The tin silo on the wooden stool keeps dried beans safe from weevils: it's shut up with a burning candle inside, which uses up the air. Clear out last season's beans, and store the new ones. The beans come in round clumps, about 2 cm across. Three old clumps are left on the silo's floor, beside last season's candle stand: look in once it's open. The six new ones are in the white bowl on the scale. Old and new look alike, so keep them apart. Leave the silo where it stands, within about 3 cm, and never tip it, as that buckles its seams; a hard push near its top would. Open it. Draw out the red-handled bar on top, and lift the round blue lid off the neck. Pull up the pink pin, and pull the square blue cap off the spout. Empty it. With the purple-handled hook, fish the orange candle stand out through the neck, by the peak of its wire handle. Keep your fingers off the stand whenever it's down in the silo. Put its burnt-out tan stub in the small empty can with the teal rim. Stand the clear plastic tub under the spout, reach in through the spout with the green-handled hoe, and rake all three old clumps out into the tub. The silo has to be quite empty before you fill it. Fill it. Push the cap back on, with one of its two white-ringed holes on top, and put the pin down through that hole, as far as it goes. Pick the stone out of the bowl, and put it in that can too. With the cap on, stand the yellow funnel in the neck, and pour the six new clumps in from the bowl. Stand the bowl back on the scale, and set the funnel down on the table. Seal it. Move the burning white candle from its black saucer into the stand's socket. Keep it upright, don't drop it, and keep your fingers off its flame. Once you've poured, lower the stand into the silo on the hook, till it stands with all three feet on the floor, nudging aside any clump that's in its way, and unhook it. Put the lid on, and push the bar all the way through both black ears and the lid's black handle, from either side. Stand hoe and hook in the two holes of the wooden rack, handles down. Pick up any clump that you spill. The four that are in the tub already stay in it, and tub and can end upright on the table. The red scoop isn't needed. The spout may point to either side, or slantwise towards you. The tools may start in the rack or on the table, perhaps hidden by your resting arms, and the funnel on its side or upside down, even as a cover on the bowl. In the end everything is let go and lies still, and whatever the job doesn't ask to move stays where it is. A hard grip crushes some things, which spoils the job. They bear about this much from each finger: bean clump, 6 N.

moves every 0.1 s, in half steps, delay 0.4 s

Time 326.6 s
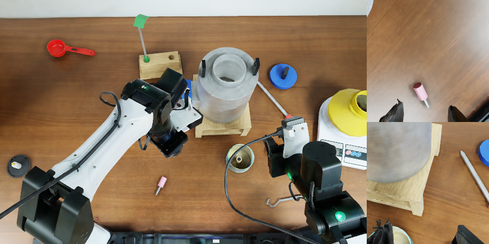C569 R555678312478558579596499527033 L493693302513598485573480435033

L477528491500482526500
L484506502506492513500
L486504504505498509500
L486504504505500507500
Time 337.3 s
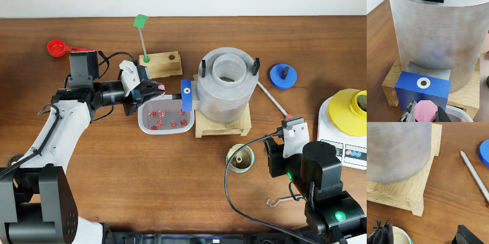C569 R555677312478558579596499527033 L488672340590535527529498404014

L498496502
L498496502
L498496502
L500496502
L500496502
L500496502
L518498510
L534498515
L547502518
L559510516492498501490
L555514517490496501490
L549514515488494502490
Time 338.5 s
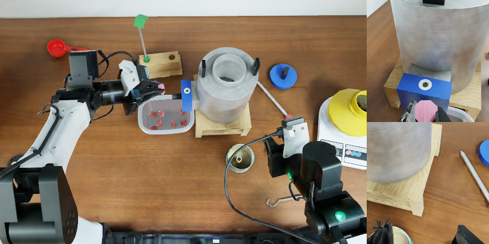C569 R555677312478558579596499527033 L488671342590533528529502404014

L538514513488494504490
L534510513490494503490
L530506514494494503490
L528500514498494502490
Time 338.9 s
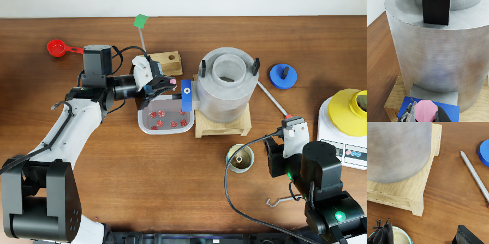C569 R555677312478558579596499527033 L497671344591532527528502404014

L526500514
L524500513
L518508510
L514508510
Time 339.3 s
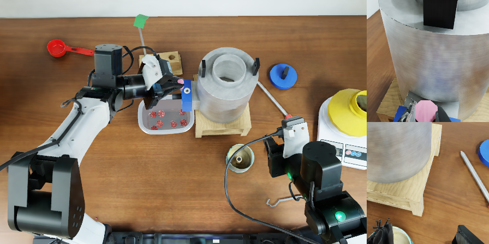C569 R555677312478558579596499527033 L501673345590534527529499404014

L511506509
L511506505
L510504503
L510502503
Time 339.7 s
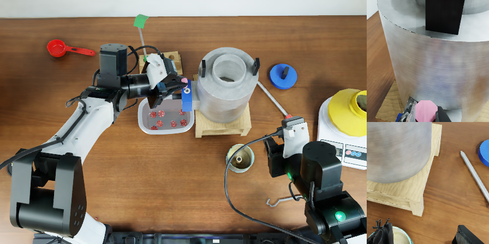C569 R555677312478558579596499527033 L502674346590534528530499405014

L510502503
L510502503
L510502503
L510502503
L508502503
L505502503
hold
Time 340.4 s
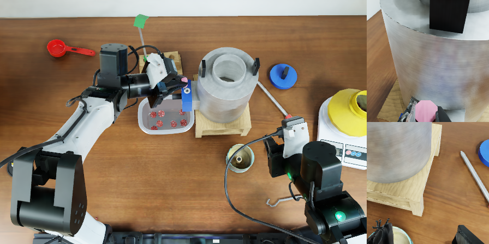C569 R555677312478558579596499527033 L503674346590534528530499405014

hold
hold
hold
L504498499
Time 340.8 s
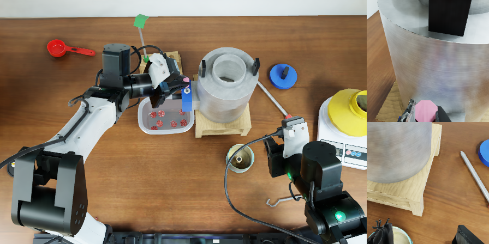C569 R555677312478558579596499527033 L503674346589535528531499405014

L506498497500502500490
L506498497
hold
hold
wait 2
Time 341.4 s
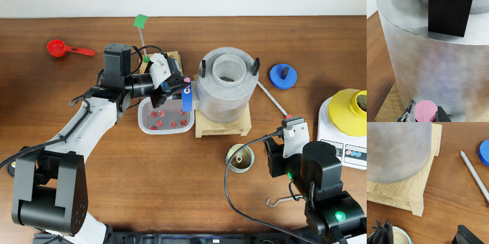C569 R555677312478558579596499527033 L504674346589535528531499405014

L500504500
L500508500498500500490
L500512502496500501490
L500514502
L500514502496500503490
L500514500
L500516502496500503490
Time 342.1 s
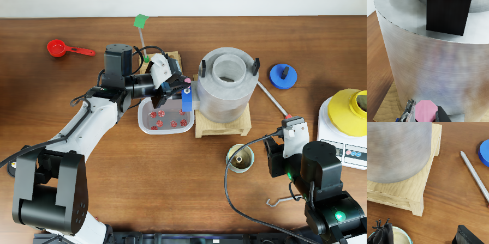C569 R555677312478558579596499527033 L504676346589535528530498405014

L502520502
L500500500500500500490
L500500500
hold
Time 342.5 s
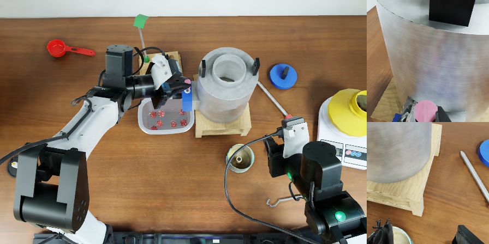C569 R555677312478558579596499527033 L504677346589536527531497405014

hold
L500506500
L500510500498500502490
L500514500
L500518502496500503490
L500522502
L500526502494500503490
L500500500500500500490
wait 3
L500506500
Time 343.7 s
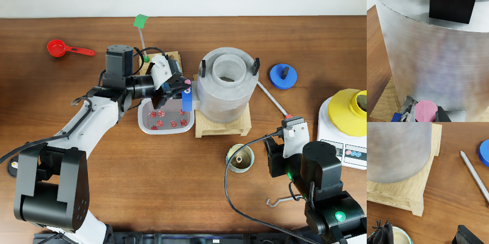C569 R555677312478558579596499527033 L504677346589536527530496405014

L500512500498500502490
L500516500
L500520502496500503490
L500526502494500503490
L500530502493500505490
L500500500500500500490
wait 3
L500496498
L500488498504500499490
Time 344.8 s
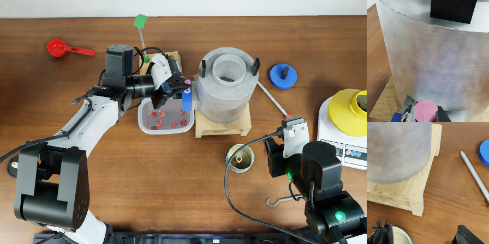C569 R555677312478558579596499527034 L504677346589536527530495405014

L499482496
L497476496506500497490
L497468496507500495490
L497462494509500495490
L497462494509500495490
L497464494510500497490
L497466494510502497490
L497468494510502497490
L497470492508502497490
L497472492508502497490
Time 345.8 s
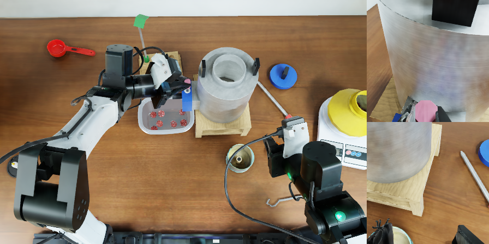C569 R555677312478558579596499527034 L504677346589536527531495405014

L497472492508502497490
L497472492508502497490
L497472492508502497490
L497472492508502497490
L497476494506502497490
L499488494
L497498496
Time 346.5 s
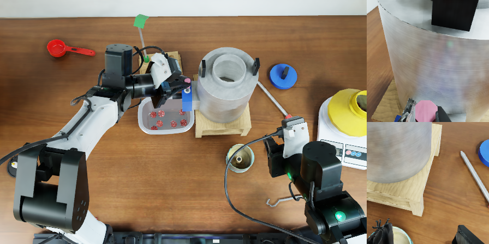C569 R555677312478558579596499527034 L504675346589535528531497405014

L498500498
hold
L498504498
L498510500498500500490
